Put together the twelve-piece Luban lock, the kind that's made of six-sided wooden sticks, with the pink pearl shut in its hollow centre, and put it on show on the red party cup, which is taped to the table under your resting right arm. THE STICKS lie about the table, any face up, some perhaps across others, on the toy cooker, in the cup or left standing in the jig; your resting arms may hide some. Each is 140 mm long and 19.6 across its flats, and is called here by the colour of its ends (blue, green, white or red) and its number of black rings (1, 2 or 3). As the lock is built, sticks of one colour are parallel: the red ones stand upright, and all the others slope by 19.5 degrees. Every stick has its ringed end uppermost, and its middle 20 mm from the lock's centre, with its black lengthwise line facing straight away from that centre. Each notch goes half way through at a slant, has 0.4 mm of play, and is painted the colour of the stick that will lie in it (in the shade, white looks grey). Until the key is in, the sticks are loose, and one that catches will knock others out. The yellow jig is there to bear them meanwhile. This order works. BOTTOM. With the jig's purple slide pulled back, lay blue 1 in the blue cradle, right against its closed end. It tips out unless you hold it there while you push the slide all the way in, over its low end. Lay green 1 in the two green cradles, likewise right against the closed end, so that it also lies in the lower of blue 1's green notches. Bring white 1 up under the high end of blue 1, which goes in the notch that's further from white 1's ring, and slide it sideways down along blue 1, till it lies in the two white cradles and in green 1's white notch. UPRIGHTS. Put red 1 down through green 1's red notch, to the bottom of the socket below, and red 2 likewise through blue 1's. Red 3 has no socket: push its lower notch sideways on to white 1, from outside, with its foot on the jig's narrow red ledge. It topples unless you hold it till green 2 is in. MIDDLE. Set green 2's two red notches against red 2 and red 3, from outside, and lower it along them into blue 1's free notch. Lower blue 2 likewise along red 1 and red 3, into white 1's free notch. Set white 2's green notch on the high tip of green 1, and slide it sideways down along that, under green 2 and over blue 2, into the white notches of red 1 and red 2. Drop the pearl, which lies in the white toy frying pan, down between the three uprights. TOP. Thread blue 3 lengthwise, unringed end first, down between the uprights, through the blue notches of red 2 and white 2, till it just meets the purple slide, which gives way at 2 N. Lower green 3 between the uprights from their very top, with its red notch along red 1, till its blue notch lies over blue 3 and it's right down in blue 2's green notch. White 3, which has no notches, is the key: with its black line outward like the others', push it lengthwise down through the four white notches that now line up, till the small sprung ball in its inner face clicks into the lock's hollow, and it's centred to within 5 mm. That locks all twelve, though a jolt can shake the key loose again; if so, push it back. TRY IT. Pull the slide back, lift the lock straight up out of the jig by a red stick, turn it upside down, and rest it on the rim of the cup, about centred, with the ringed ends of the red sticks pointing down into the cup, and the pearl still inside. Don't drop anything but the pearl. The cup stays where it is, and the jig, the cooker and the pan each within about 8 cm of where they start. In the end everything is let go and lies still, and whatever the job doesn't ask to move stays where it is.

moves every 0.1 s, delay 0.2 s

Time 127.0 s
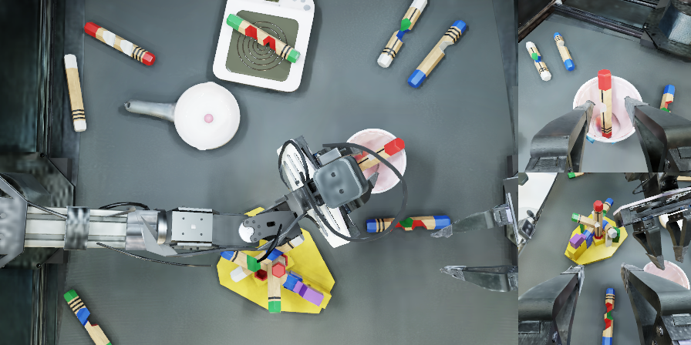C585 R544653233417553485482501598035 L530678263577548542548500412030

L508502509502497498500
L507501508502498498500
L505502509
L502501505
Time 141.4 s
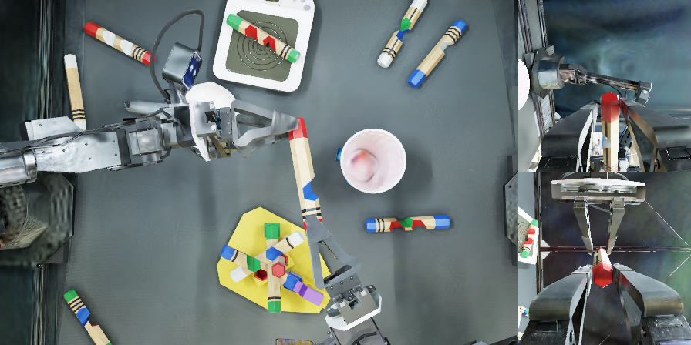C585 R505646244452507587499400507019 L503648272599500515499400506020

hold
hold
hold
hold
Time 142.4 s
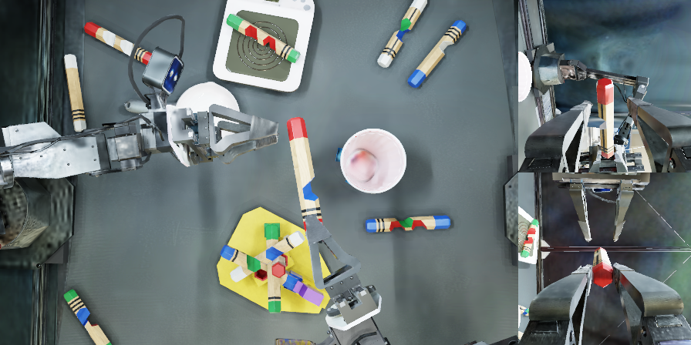C585 R505646244452507587499400507019 L496647270599500514499400505035

R493492490488497497490 L479508485518502510500
R491488487482495496490 L482509483518503510500
R490484486479495496490 L483509483518504510500
R490484486478495496490 L483509482518504510500
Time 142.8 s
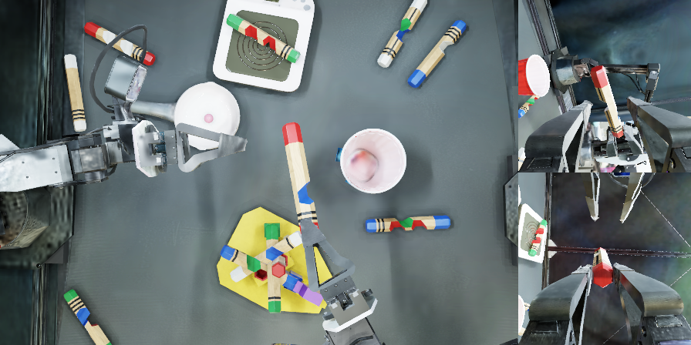C585 R503647243451516586493401514019 L487647266599506514508401485035

R490486485478495496490 L482509483518505510500
R489487485478495496490 L483509482518506510500
R489488485478496495490 L483510483518506510500
R489487485478496495490 L483510483518507510500
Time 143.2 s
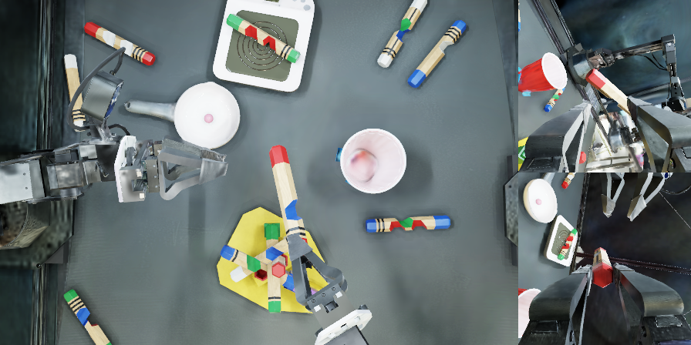C585 R500644238449540576482408536019 L481647260598513512516409463035

R490486485477496495490 L484511483517507510500
R489487484478496495490 L484511484518508510500
R490490485478497495490 L484510483518509509500
R489494486478499494490 L484510483518509509500
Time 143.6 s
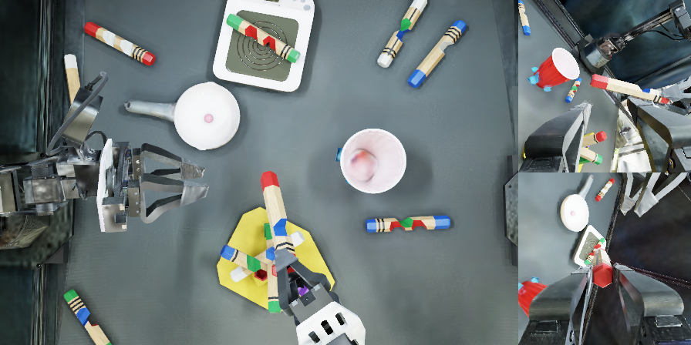C585 R496641233451562561472422556019 L474648255598520508521421442035

R489498486478499493490 L484510484519510509500
R489499485478498493490 L484511484519510509500
R488501483478495494490 L484511484518511508500
R487503481479493495490 L484511484517511508500
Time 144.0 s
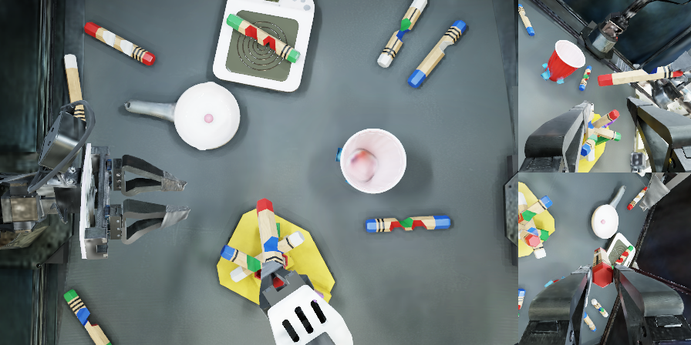C585 R493640229457579543464441573019 L469649249596527504520438424035

R487508479479493496490 L485511484516512509500
R488512479478492496490 L485511484515512509500
R490521480479493497490 L486509484513512508500
R490529481479495497490 L488505485513511506500
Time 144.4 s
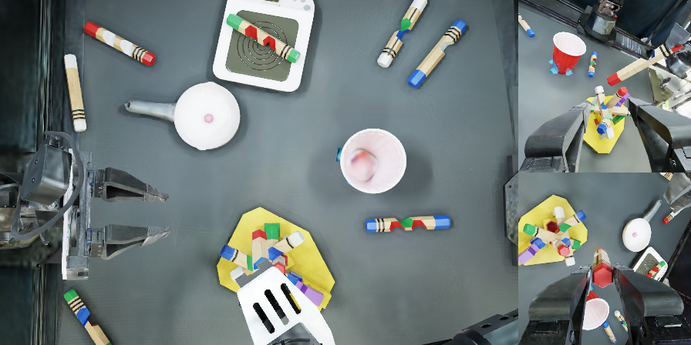C585 R490643224463591520455463581019 L462651244594534498514459410035

R494528484484497497490 L493503489509508505500
R495531485486497497490 L494501489509508504500
R495534486487496497490 L494501491509508504500
R495535487488496497490 L494501490509509503500
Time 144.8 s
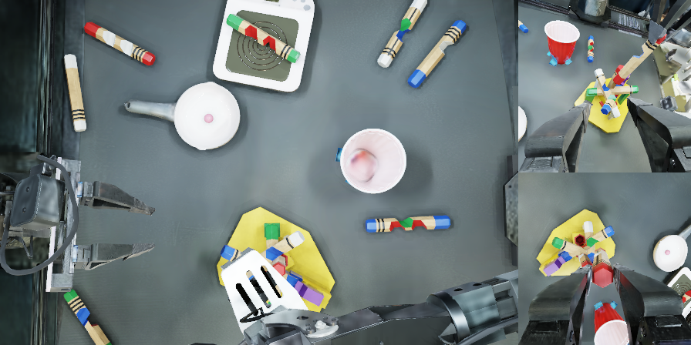C585 R487653220467594500450483585019 L458653240591541493505473404035

R495525490490498498490 L497501492507507503500
R496521493492499499490 L497501492506506503500
R498519494493499499490 L496501491507507503500
R498516495493499500490 L496501491508507503500
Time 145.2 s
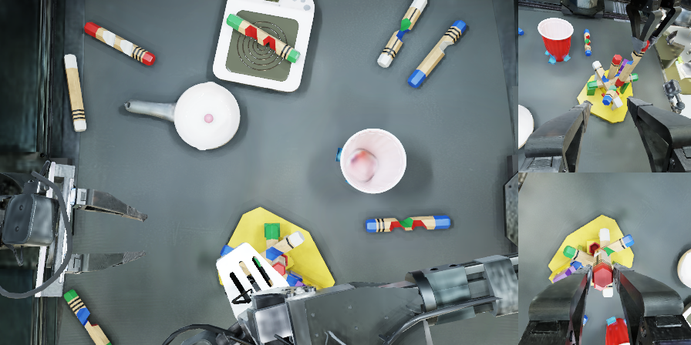C585 R486664217471595489447494585019 L455653238589545490498482402035

R499513495494499500490 L497500492506506503500
R499509495495499500490 L498501494505505502500
R500507496496499501490 L499500494505506502500
R500506498497499501490 L498500493506506503500
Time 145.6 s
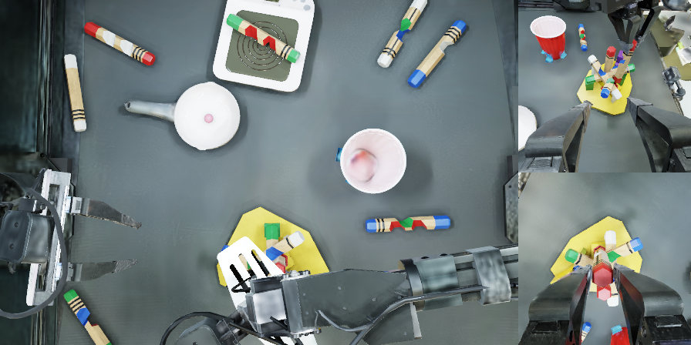C585 R486670217473595484447499584019 L452653235587548487491490401035

R501504499497499501490 L497500493506506503500
R501503500497500502490 L496500492506507503500
R501502499497500502490 L497501493505507503500
R500497498498500502490 L500501495503504502500
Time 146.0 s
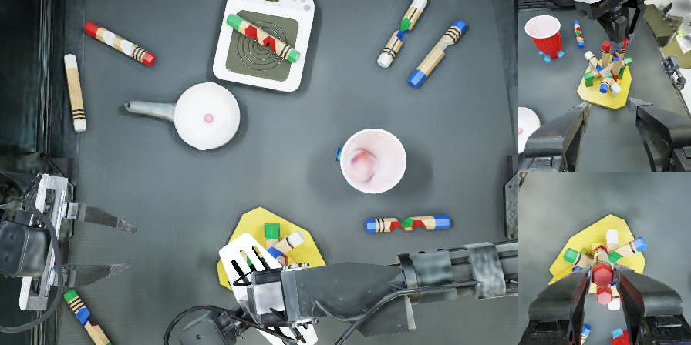C585 R487674218474595483446500584019 L451654234585550485484497401035

R500492496498500502490 L502500496
R500491496498500502490 L503499497
R500491496498500502490 L503500497
R500491496498500502490 L503500498
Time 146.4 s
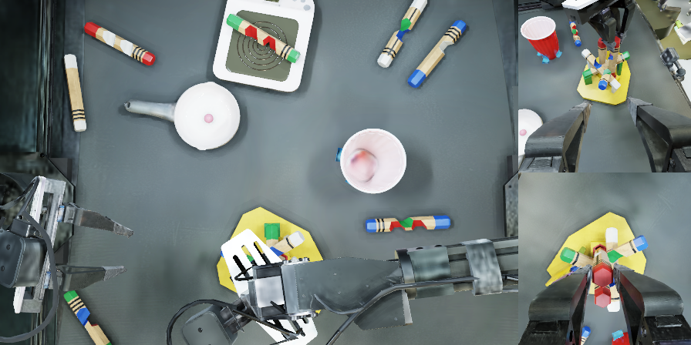C585 R487676219474595483446501584019 L449654233584552483480501402035

R499492497 L503500498
R499493497 L502501498
R500496498 L502501499
R499497498
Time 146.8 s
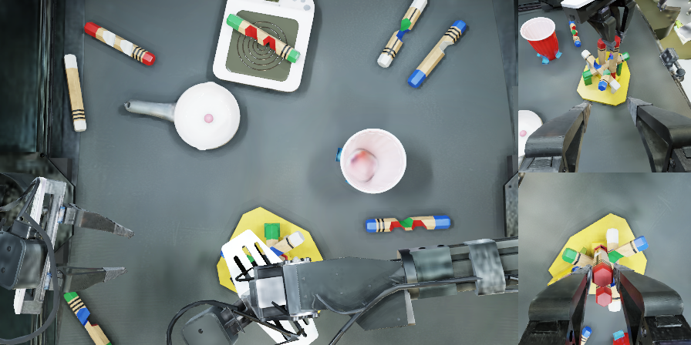C585 R487674218473595482446501584019 L450653232584552483480501402035

R499498499
hold
hold
R500502501
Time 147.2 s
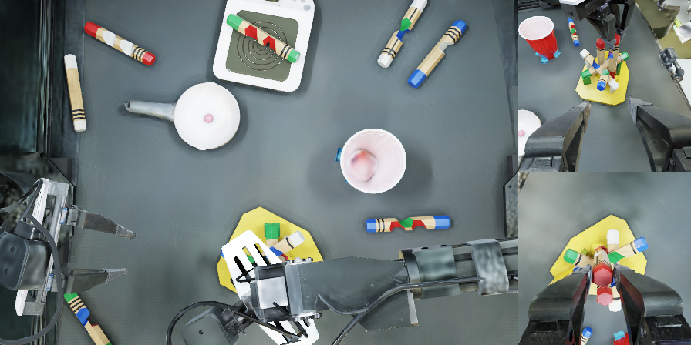C585 R487674218472594481446501584019 L450654232583553483480500402035

R500505501
R501506502
R502507501
R502508502
R502509503
R502510504499500500490
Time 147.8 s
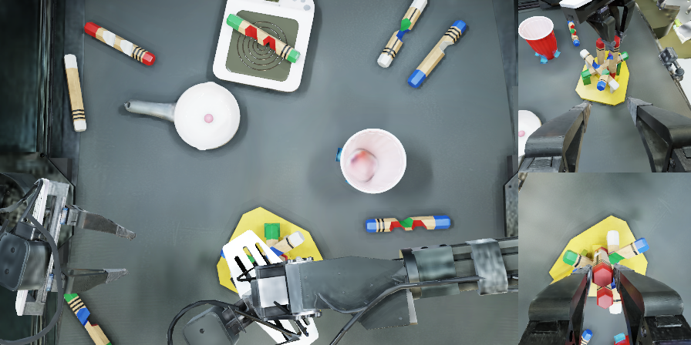C585 R487675218472594481447501584019 L450654232583553483480500402035

R502507505
R502503503
R501501502
R501502501
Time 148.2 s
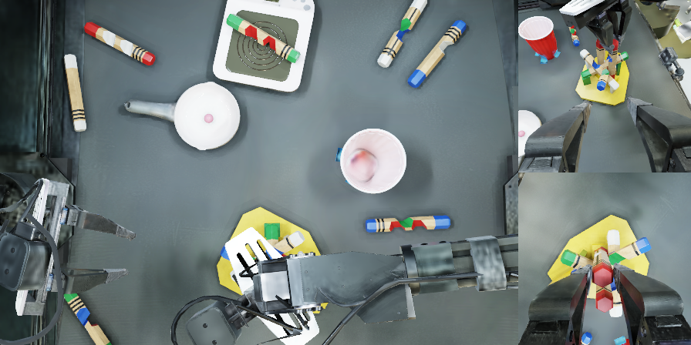C585 R487677218472594480447502584019 L450654232583553483480500402035

R501502502
R501503502
R501503502
hold
hold
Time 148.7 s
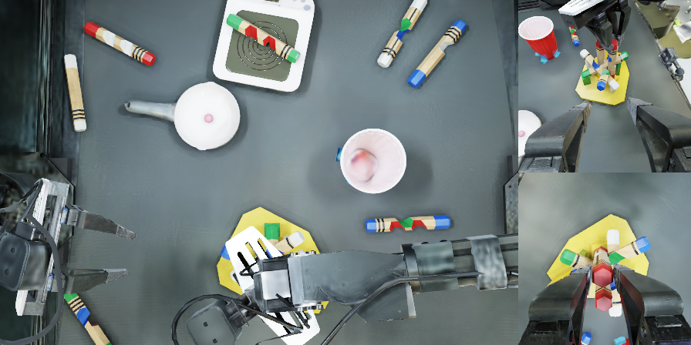C585 R487677219472594480446502584019 L450654232583553483480500402035

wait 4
R500502500
R500506500
R500507500
R501507499
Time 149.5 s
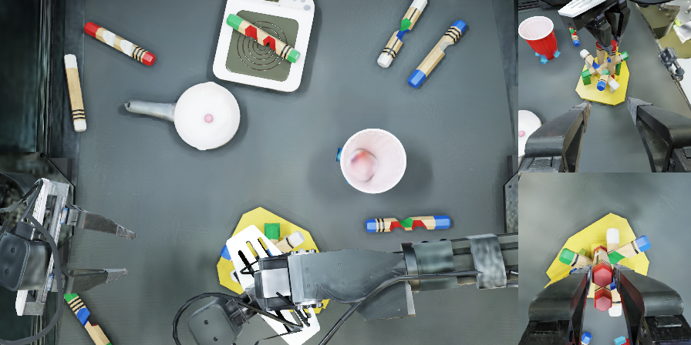C585 R487678219472594480447502585019 L450654232583553483480500402035

R500507500
R500508499
R500508499
R500508499
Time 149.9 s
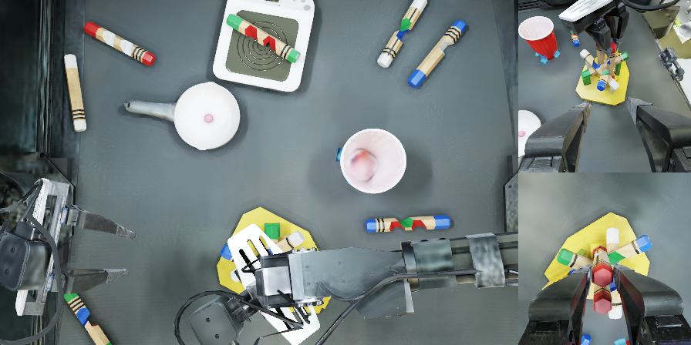C585 R487680219471594480447502585019 L450654232583553483480500402035

R500508499
R500506500
R500505499
R500505499
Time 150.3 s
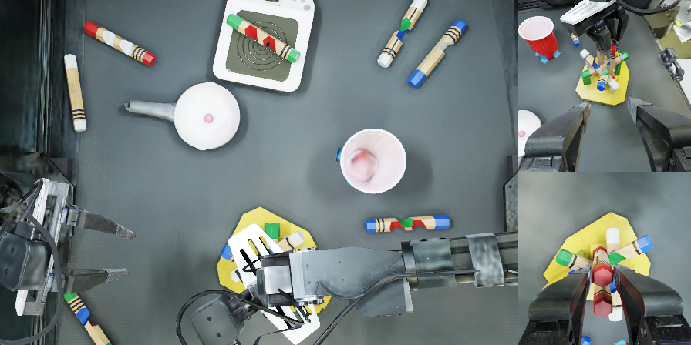C585 R487681219471594480447502585019 L450654232583553483480500402035

R500504499
R500504499
R500504499
R500504499
R500503500
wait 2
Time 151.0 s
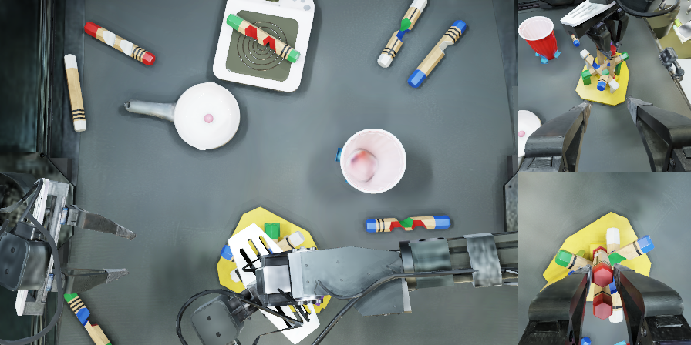C585 R487682219471594480447502585019 L450654232583553483480500402035

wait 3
R500500499500500499519
R500500500501500499519
R500500499500500500516
R499498500
R498497500
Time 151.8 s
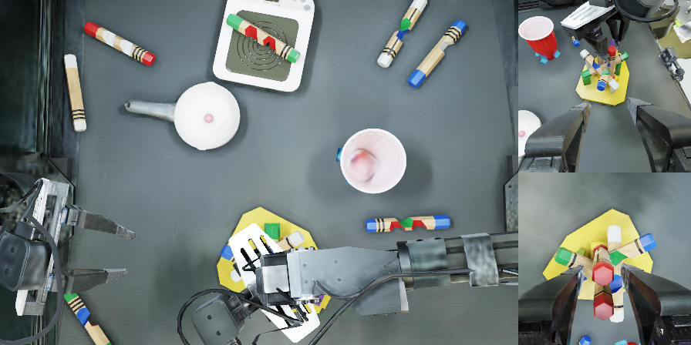C585 R488683219473594480447502584036 L450654232583553483480500402035

R499497500
R499497500
R499497500
R499498499
R499498499
hold
R499498500
hold
hold
R500498500
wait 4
R499493500500500501500
R497486501499501502500
R502477504
R507471505
